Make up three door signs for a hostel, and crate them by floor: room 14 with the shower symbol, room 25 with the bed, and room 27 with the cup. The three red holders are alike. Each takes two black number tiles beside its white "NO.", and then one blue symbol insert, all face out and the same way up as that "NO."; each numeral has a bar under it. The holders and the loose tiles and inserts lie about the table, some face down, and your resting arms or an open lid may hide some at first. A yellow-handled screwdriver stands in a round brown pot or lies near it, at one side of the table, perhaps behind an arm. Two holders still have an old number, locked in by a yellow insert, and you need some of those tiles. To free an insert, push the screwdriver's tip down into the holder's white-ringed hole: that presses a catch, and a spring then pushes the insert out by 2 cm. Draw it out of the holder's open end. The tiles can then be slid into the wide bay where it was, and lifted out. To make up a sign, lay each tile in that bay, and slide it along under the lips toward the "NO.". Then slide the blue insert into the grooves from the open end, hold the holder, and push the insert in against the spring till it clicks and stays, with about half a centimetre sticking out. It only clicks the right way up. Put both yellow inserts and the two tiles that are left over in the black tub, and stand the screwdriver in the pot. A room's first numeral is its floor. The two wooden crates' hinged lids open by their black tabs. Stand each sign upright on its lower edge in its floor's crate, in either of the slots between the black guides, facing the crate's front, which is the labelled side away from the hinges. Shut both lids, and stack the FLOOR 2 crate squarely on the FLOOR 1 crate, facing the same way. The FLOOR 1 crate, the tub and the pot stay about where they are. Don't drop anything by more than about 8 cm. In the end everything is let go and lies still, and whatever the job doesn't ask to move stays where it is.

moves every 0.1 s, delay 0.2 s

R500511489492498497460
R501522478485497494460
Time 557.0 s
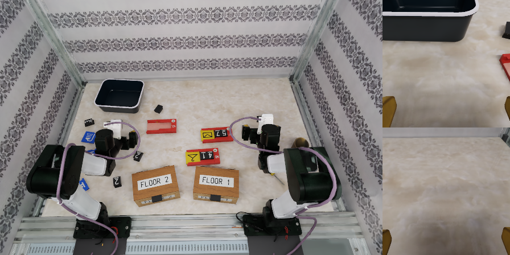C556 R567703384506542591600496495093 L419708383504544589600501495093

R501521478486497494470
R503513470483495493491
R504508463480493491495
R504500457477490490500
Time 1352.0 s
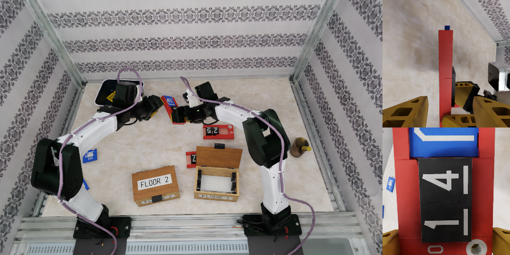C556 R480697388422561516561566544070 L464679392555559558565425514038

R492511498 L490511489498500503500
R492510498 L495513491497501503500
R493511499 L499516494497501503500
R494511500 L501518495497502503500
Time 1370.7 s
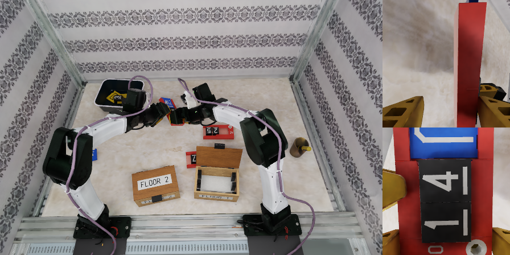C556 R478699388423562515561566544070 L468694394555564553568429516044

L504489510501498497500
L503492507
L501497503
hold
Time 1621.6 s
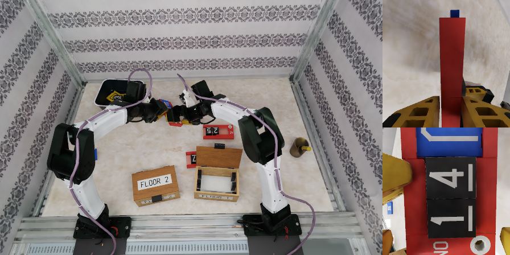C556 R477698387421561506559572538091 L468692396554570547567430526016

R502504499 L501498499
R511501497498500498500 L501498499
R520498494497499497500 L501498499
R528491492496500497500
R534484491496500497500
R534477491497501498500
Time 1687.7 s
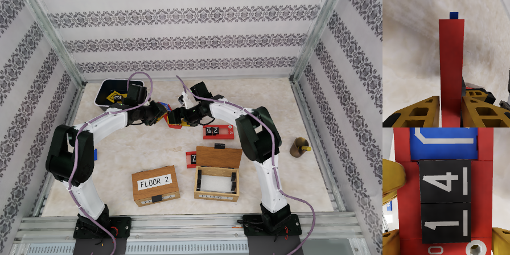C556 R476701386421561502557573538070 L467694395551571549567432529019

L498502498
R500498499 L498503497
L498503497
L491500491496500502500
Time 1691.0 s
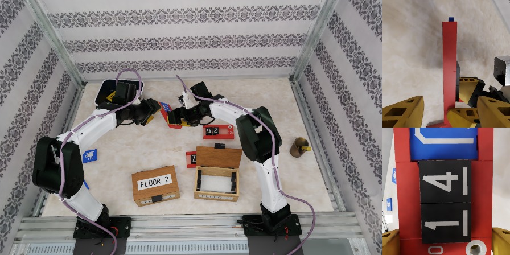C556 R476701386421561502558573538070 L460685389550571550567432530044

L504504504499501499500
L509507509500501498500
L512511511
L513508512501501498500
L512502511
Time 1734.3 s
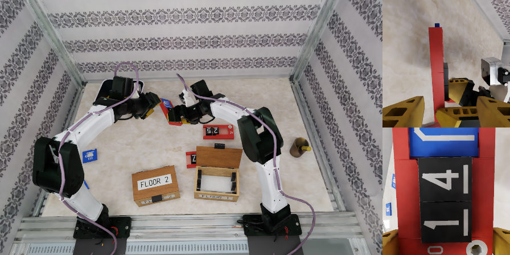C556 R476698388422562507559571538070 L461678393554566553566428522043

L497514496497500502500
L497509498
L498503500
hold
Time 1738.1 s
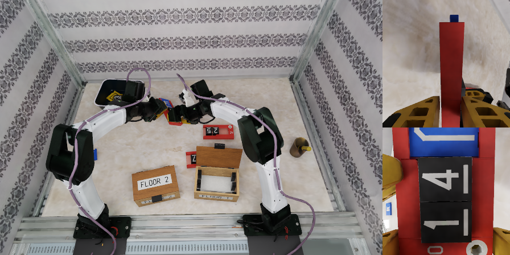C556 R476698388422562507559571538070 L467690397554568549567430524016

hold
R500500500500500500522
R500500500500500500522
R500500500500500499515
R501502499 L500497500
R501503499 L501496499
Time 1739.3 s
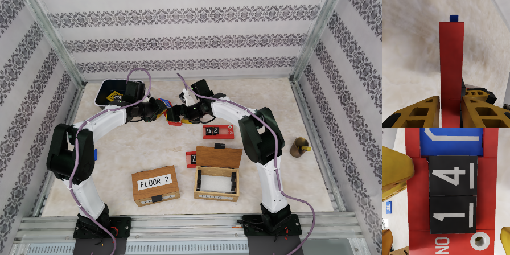C556 R479695387422562507559570540091 L467691397553569549567430525016

R523494489495499498500 L501497499
R518502490494500497500 L500497500
R515506492493501497500 L501497499
R514506494494502498500 L500497500
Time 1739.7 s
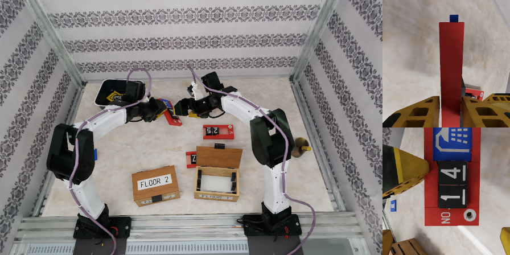C556 R486687388422561509559570541091 L467691397553569549567430525016

R508506495495501498500 L500497499
R502508494495500499500 L500497499
R497512492495500498500 L501497500
R495514493495500498500 L500497500
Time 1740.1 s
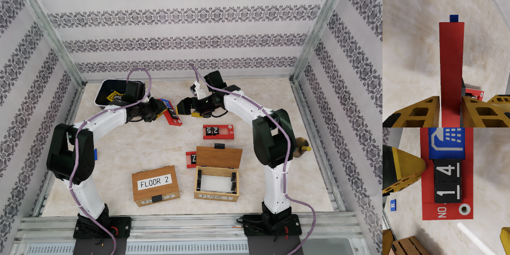C556 R488687389422562510560570539091 L467691397553569549567430525016

R494515494495500499500 L500497500
R493516494495500499500 L501497500
R494516494495500499500 L500497500
R495516495495500499500 L500497500
R496516496495501498500 L500497500
R497516496495501498500 L500497500
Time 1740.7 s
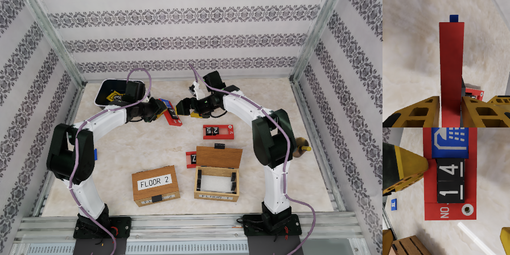C556 R487687388422562509560570540091 L467691397553569549567430525016

R497516496495501498500 L500497500
R497516497495501498500 L500498500
R498516497496501498500
R499515498496500498500
R500514500497500498500
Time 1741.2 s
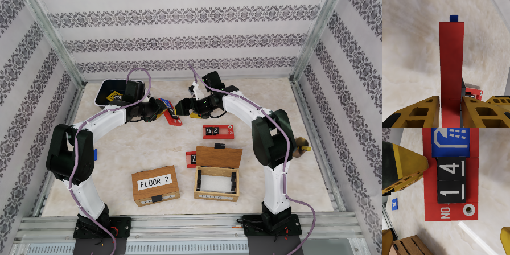C556 R486687387422562508560570539091 L467691397554569549567430525016

R501511501
R501509501
R501504501
hold
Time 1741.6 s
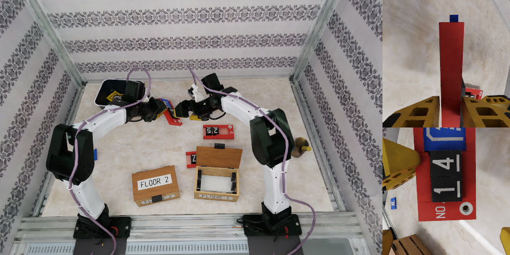C556 R486690387423563507561571537091 L467691397554569549567430525016

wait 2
R494503504501500501500
R486505507502500502500
R481508507503500502500
R479506506503500503500
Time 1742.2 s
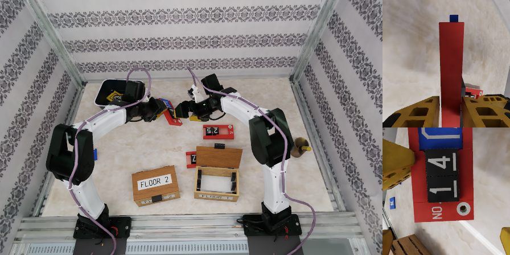C556 R486692387423563506561571536091 L467691397554569549567430525016

R481501506504500503500
R485499507504500503500
R490498507503501502500
R491499507502501502500
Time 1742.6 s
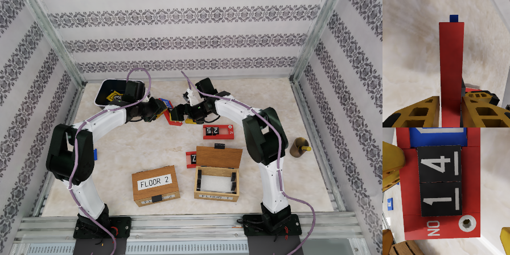C556 R480696386422563505560571537091 L467691397554569549567430525016

R491498506
R490498505503500502500
R489498505503500501500
R490497505503500501500
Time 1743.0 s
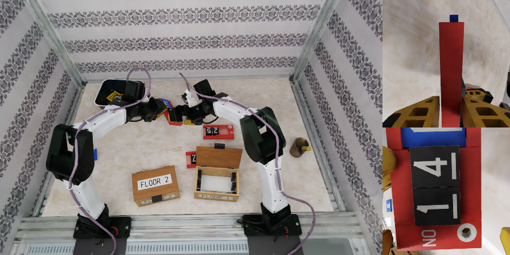C556 R479698387422563505560572536091 L467691397554569549567430525016

R492495505
R494492507503501502500
R495490508504501502500
R495489508504501502500
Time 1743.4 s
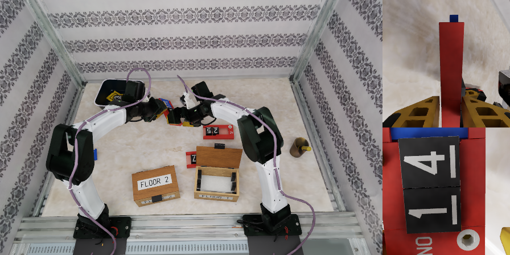C556 R478700386423564504560571536091 L467691397554569549567430525016

R495490507504501502500
R495491506503500502500
R496493504
R498496502
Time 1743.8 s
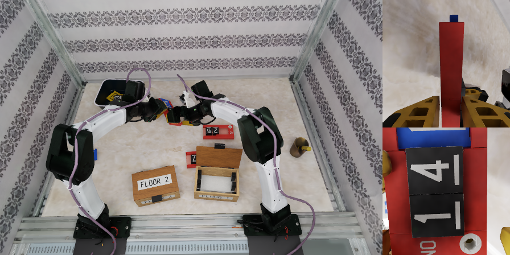C556 R477699387422563505560571537091 L467691397554569549567430525016

hold
R500502498
R500502498
R500502498
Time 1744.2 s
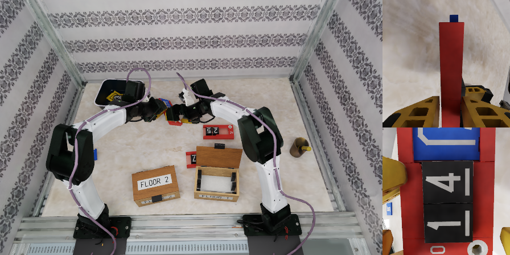C556 R476697388422562506559571538091 L467691397554569549567430525016

R501502499
R501502499
R501501499
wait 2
R501501499500500500469
R501501499500500500469
R501501499500500500484
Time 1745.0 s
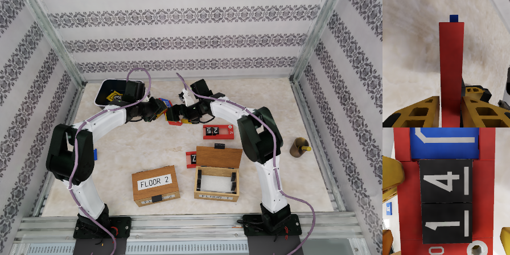C556 R476698388422562506559571538076 L467690397554568549567430525016

R500500499500500500490
R500500499500500500490
R500500499500500500490
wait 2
L500500500500500500522
L500500500500500500522
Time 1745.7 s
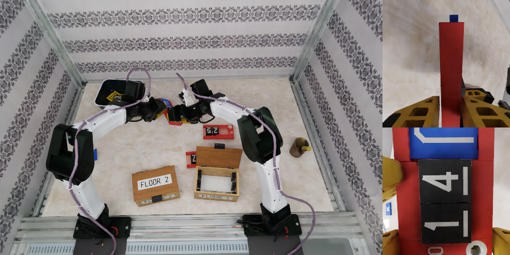C556 R476698388422562506559571538070 L467690397554568549567430525016

L500501500499500500515
L499504498
R500498500 L499505497
R500498500 L499505497
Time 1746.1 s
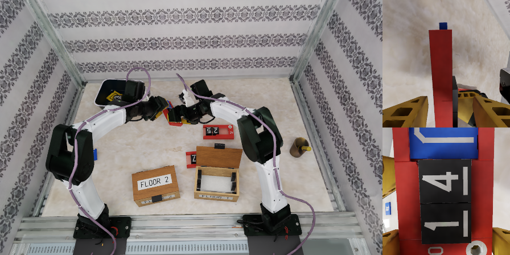C556 R476698388422562506560571538070 L467689398554567551566429523036

R500498500 L492502491496500502500
R499497501 L486499485495501502500
R499497501 L480490480495500502500
R499497501 L477485478496500502500
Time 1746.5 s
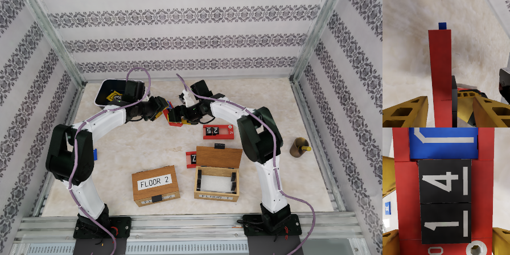C556 R476699388422563506560571537070 L467689396554568549566429524036

R499497501 L476486480497500503500
R499497501 L481495483497501503500
R499497501 L484500487497500504508
R499497501 L486503490498499504508
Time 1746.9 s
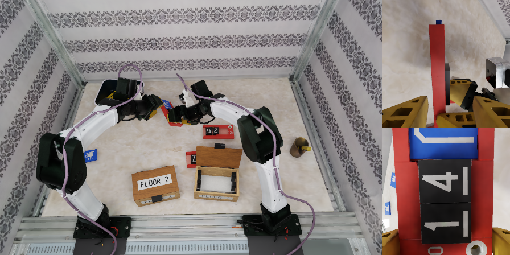C556 R476699388422563506560571537070 L462680392554567551565428524036

R499497501 L487502493499498504500
R500497501 L490505496499499503500
R500497501 L494509499499499503500
R500497501 L496514501498500503500
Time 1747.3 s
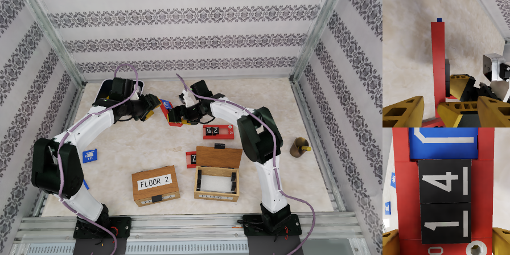C556 R476699387422563506560571537070 L461678390554567551565428524044

R500497501 L498516502498500503500
R500497501 L500517503498500503500
R500497501 L500517503498500503500
R500497501 L498516504498500503500
R500497501 L498517504498499503500
R500497501 L498516504498499503500
R500497501 L498516504498499503500
R500497501 L498516504498499503500
R500498501 L498515504499499503500
R500497501 L498512503499499503500
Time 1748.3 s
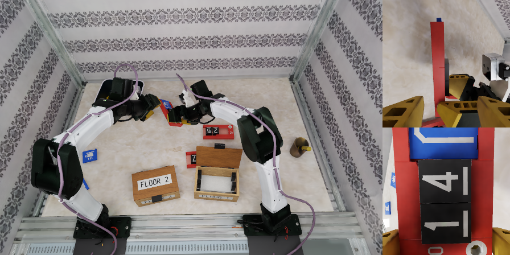C556 R476699387422563506560571537070 L461679391554567551565428524044

R500498501 L498506502
R500498501 L499501502
R500498501
R500498500
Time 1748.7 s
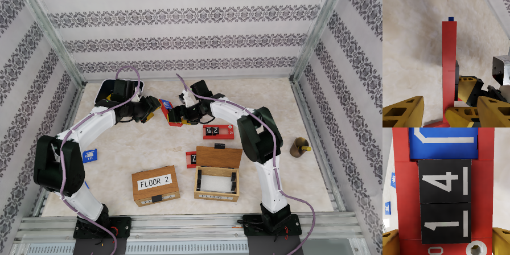C556 R476699388422562506560571537070 L460683391553569550566430527044

R500498500
hold
L506503505501501499500
L511506509501501498500
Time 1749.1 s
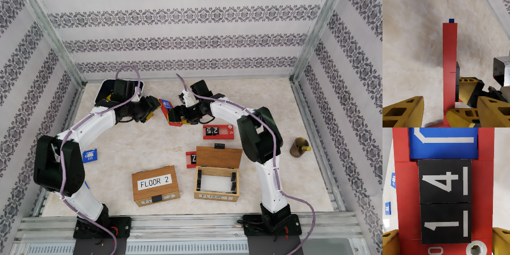C556 R476699388422562506560571538070 L460683391552569550567430526044

L513512511
L513512511
L510508510500500498500
L508505509
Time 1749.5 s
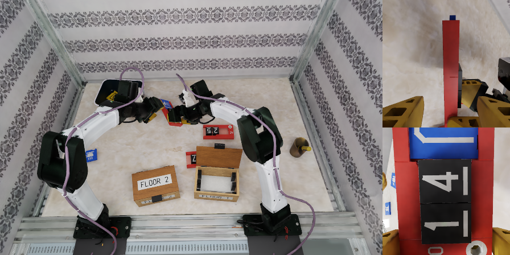C556 R476699388422562506560571538070 L463687393553569549568430525044

L505501507
L505499507
L506498507
L506500507
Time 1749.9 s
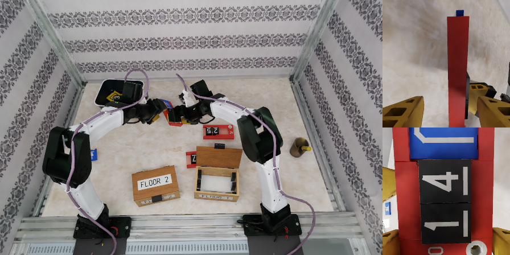C556 R476699388422562506560571538070 L465691394554569548568431524044

L506502507499498498500
L505502506499498498500
L503499506499498498500
L502495505500498498500
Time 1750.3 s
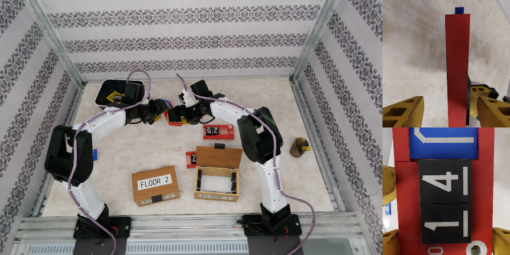C556 R476698388422562506560571538070 L467693395554570548568431524044

L502492505500498498500
L502492505500498497500
L502492505500498497500
L502492505500498497500
L502492505
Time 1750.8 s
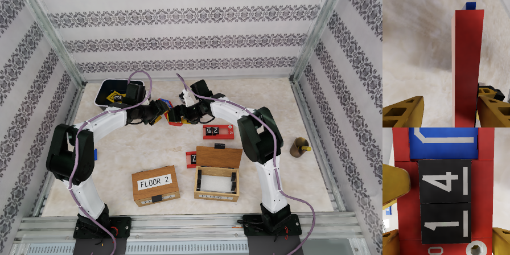C556 R476698388422562506560571538070 L467694395554570547568431524044

L501493505
L500496503
hold
hold
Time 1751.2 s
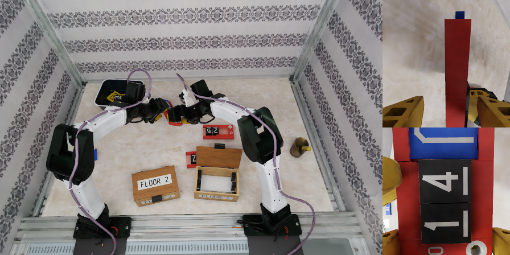C556 R476698388422562506560571538070 L467691397554569549567430525044

hold
hold
hold
L499501500500500500464
L500501499500500500464
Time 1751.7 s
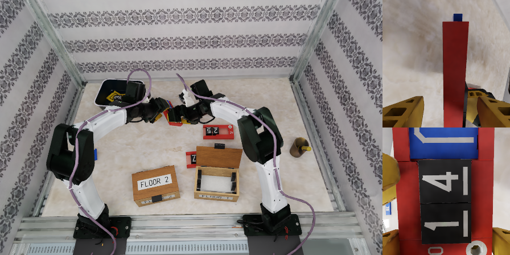C556 R476698388422562506560571538070 L467692397554569549566430525044

L500501499500500500481
L499502499500500501493
L498501499500500501493
L499501499500500501493
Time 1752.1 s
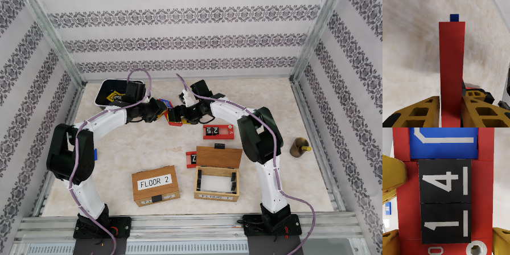C556 R476698388422562506560571538070 L467691397555568549566429525016

hold
L499502499
R500500501500500501522 L499501499
R500500501499500501522
R500501500499500500515
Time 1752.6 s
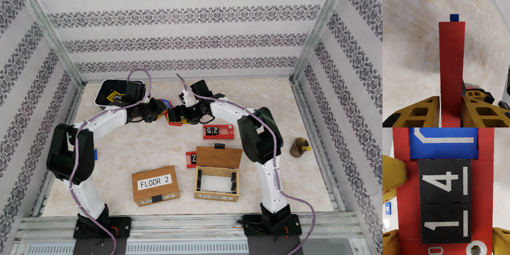C556 R476698388422562507559571538075 L467691397554568549566430525016

R501504498
R502505498497500499500
R502505497497500499500
R510502495496499498500
R519498492495498498500
R527491491495498498500
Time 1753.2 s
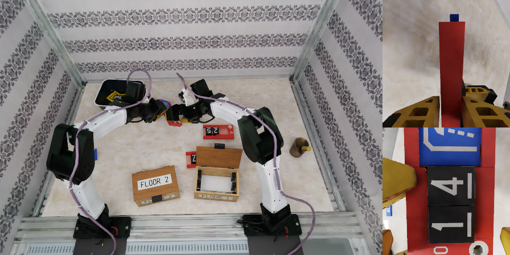C556 R476697388421561507559571539090 L467692397553569549567430526016

R532484492496499498500
R531482492497499498500
R523488491497499498500
R518495491497499498500
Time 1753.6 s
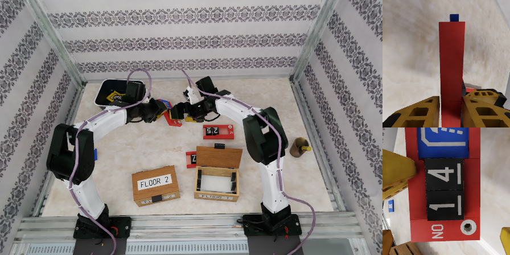C556 R482693388422562507559571538090 L467692397553569549567430526016

R515499493497500498500
R514502494497501498500
R508505494497500498500
R503509493496500498500
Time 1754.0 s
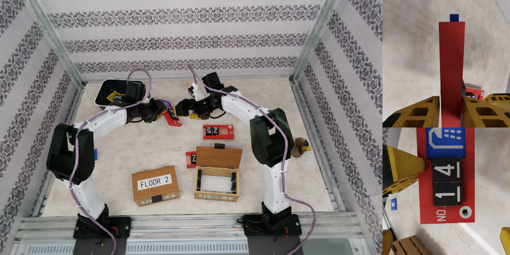C556 R487689388422562508560571538090 L467692397553569549567430525016

R498511493496499498500
R497513493496499498500
R496514494496499498500
R495515494496499498500
R495515494496499498500
R496515495496500498500
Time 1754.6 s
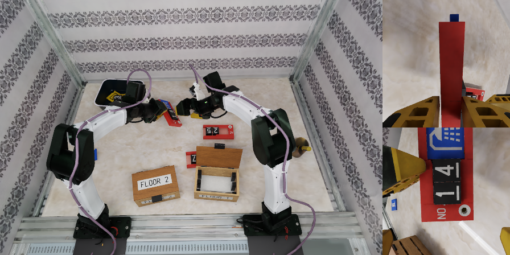C556 R487688388422562508560571538090 L467692396553569549567430526016

R498515496496500498500
R499515497496500498500
R499515497497500498500
R499515497497500498500
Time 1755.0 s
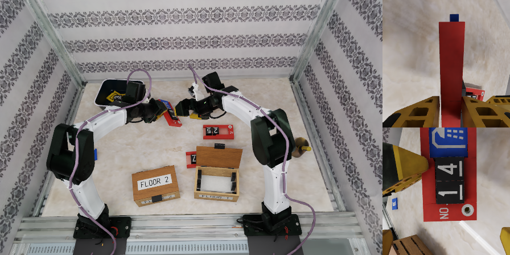C556 R486688387422562508560571538090 L467692396553569549567430526016

R499514497497500498500
R499512498
R499511500
R500510501
R501509501
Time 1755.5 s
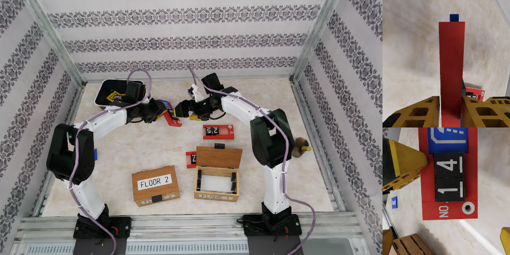C556 R486689386422562506560571537090 L467692396553569549567430526016

R501507501
R501503501
R500501502
R500500502
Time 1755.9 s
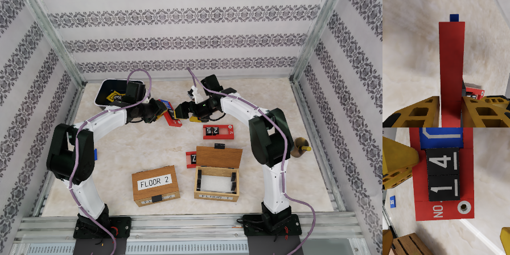C556 R486692386423563505561571536090 L467692396554569548567430526016

hold
hold
hold
hold
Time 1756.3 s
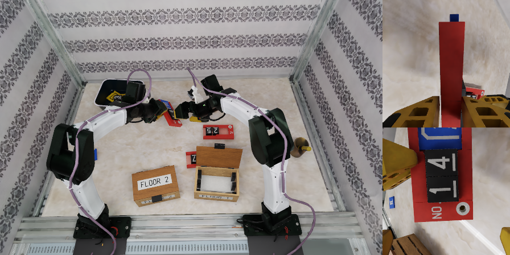C556 R486692386423563506561571536090 L467692396554569548567430526016

R493501503501500502500
R485504507502500503500
R481508506502500503500
R480509504502499503500
R484505503502499502500
R487502504502500502500
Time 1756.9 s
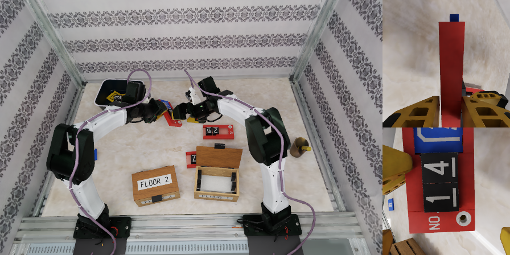C556 R482696387422562505560571536091 L467692396554569548567430526016

R492499504
R493499504
R493499503
R492501502501499501500
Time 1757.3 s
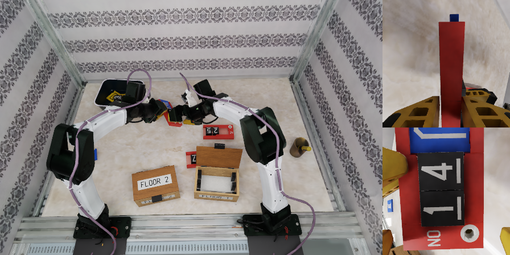C556 R479698387421562505559572537091 L467692396554569549567430525016

R492503501
R493503501
R494498502
R496494504
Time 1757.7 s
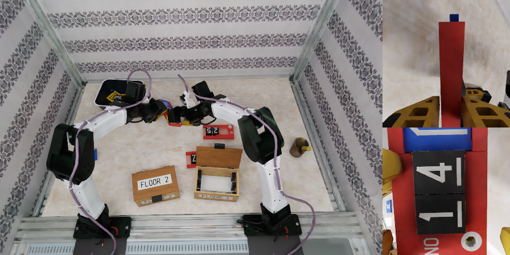C556 R477700386422562504559572536091 L467692396554569549567430525016

R497493504
R498493504
R498493504
R498493503
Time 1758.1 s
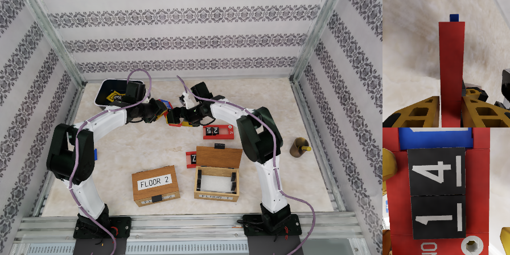C556 R476700386421562504559572537091 L467692396554569549567430525016

R498493503
R498494503
R498494503
R498495503
R499497501
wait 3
